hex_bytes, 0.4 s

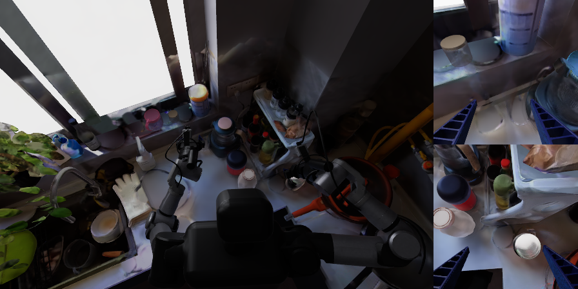R 326 1041 455, -19 81 56, 94 -1 35, 103. L -157 1133 668, 0 43 90, 100 0 0, 76. Camera 1352, -2 88 48, 100 2 0

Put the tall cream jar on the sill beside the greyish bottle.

8008008008008008000006CE9FC6296468788C0328
